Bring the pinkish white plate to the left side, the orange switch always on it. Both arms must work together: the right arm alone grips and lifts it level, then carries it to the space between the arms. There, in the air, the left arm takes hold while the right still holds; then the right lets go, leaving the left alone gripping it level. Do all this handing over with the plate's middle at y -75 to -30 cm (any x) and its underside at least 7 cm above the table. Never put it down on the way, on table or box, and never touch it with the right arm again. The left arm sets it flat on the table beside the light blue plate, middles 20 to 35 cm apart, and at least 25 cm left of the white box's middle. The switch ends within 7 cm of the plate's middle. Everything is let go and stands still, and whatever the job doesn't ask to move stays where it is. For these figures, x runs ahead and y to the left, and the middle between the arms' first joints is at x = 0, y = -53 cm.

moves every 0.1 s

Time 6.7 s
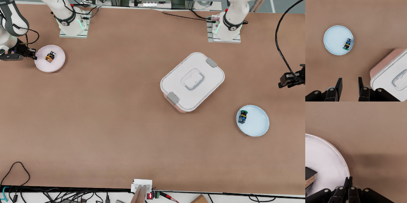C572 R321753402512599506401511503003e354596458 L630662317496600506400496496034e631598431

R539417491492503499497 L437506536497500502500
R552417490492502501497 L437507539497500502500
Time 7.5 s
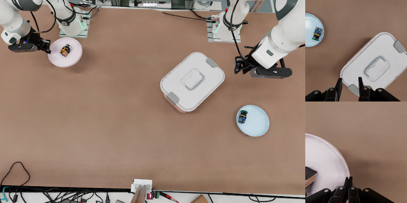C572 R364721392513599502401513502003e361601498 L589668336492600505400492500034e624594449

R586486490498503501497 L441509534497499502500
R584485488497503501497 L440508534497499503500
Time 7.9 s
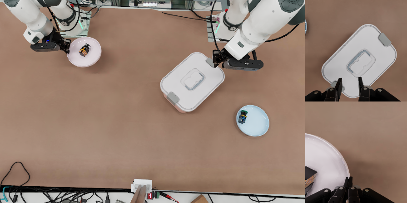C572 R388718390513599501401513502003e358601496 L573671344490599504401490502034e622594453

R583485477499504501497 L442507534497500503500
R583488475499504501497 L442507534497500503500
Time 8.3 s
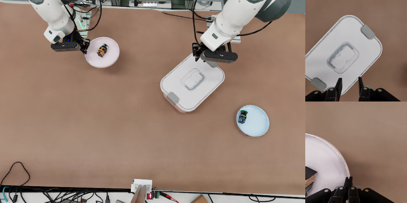C572 R417712386513599499401513502003e362597485 L552675354488599503401488504034e620594455

R587491472500503501497 L442509532498499503500
R588490472500504500497 L442511531498500503500
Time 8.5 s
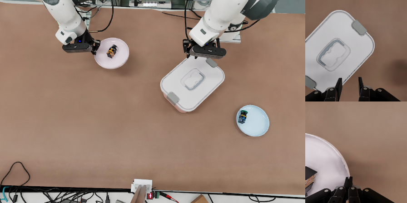C572 R430711384512599500401512501003e366595477 L543676359487599502401487504034e620594456

R588489471500504500497 L442516529498500503500
R588489471500504500497 L441520527499500504500
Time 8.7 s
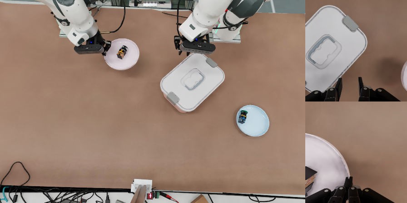C572 R444709381513599500401513502003e371595470 L535678364486599501401486505034e619594457

R579489472500504500497 L447525522500500503500
R570490473499503501497 L454529517
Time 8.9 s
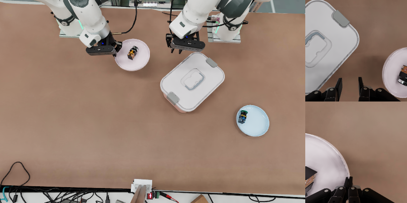C572 R457708379515599501401515502003e376595462 L527682368485599500401485506034e617595456

R553492475499503502497 L467530509
R541492476498503503497 L478530503
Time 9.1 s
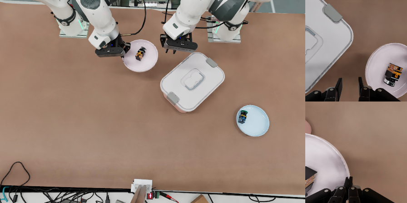C572 R465707378515599502401515502003e379596457 L523685370484599501401484505034e617595454

R527493479498503503497 L487524498
R518493481497503503497 L492519497
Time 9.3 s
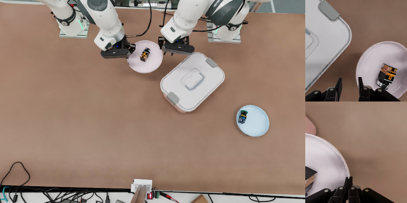C572 R472707376515599503401515502003e382597452 L521690370484599502402484505034e616595450

R508493484497503503497 L495511498
R501494486496503503497 L496505499
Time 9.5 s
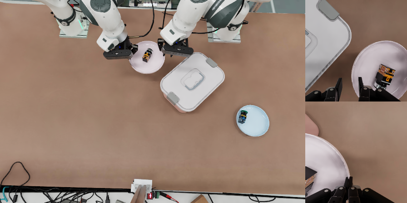C572 R474706375515599503401515502003e383597450 L520692370483599503402483505034e616595449

R496494488496503503497 L497502499
R494495489496503503497 L497500499
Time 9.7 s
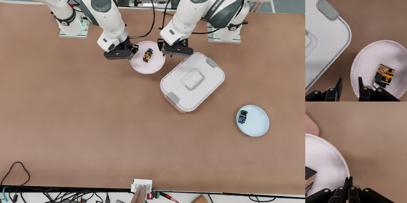C572 R474706375515599503401515502003e383597450 L520692370484599503402483505034e615595449

R494495489496503503497 L497500499
R494495489496503503497 L497501500
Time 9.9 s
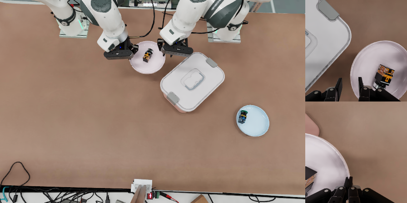C572 R474706375515599503401515502003e383597450 L520692370484599502401484505034e615595449

R494495489496503503497 L498501499
R494495489496503503497 L498501499
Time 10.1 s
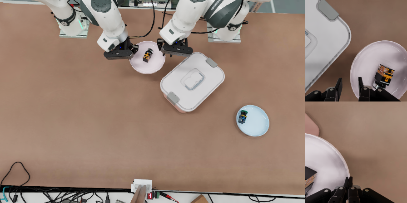C572 R474706375515599503401515502003e383597450 L520692370484599502401484505034e615595449

R494495489496503503497
R495495491497503502497
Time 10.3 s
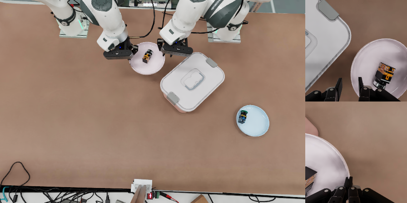C572 R474706374514599501401514503003e383597450 L520692370484599502401484505034e615595449

R496496494498502502497
R496498496
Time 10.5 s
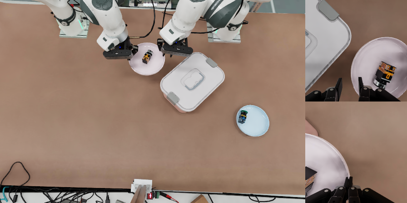C572 R473705373513599500401513504003e383597450 L520692370484599501401484505034e615595449

R497499497
R497499498
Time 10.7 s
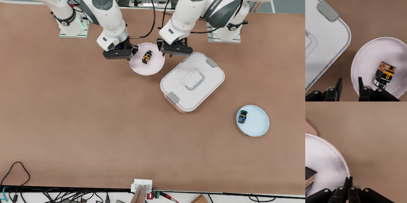C572 R473705373513599500401513504003e383597450 L520692370484599501401484505034e615595449

R497499498
R497499498
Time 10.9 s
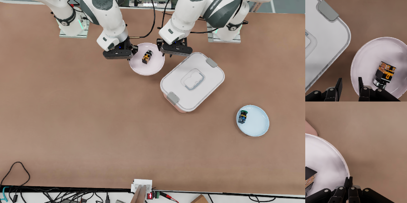C572 R473705373512599500401512504003e383597450 L520692370484599501401484505034e615595449

R498499498
R498499498
R498499498
R498500498
R498500498
R498500498
R498500499
R498500499
R498500499
R498500499
R498500499
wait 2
L499508500
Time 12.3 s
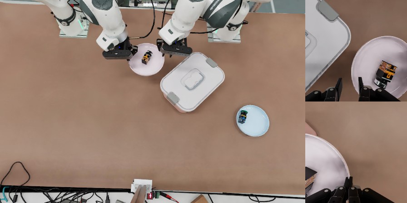C572 R473705372512599499401512505003e383597450 L520692370484599501401484505034e615595449

L497517501
L495528502
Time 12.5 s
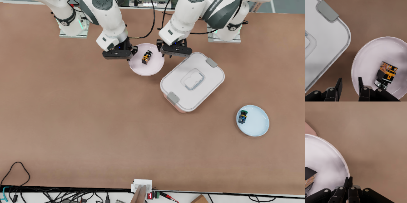C572 R473705372512599499401512505003e383597450 L519694369484599500401484505034e615596448

L494536503
L494534503
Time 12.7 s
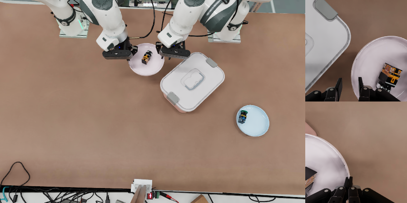C572 R473705372512599499401512505003e383597450 L519699370484599500401484505034e614596446

L495529502
L496520501
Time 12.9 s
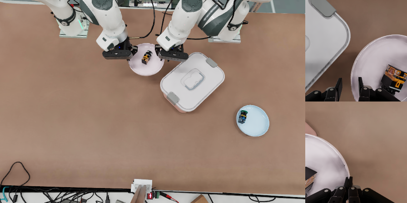C572 R473705372512599499401512505003e383597450 L518703370484599501401484505034e614596444

L497513501
L498507501
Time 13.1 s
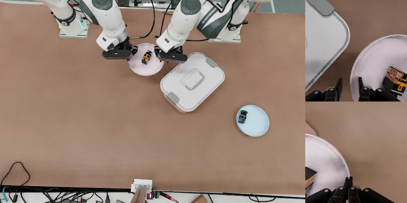C572 R473705372512599499401512505003e383597450 L517705370484599501401484505034e613597442

L499504501
L500502502500499500466
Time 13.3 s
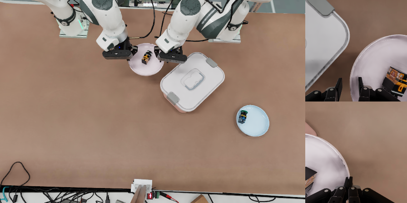C572 R473705372512599499401512505003e383597450 L517706370484599501401484505033e613597442

L500502502500499500466
L500502502500500500469
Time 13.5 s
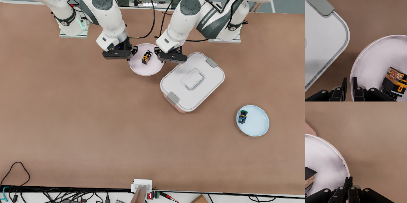C572 R473705372512599499401512505003e383597450 L517706370484599501401484504010e613597442

L501502502500500500485
L501502502
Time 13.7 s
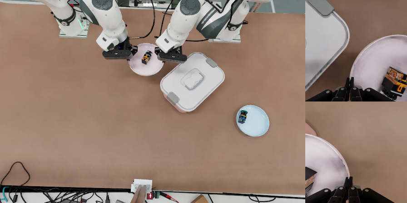C572 R473705372512599499401512505003e383597450 L517706370484599501401484505004e613597442

L501502501
L501502501
L501502501
L501502501
L501502501
L501502501
L501501501
L501501501
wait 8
R500499500500500499531
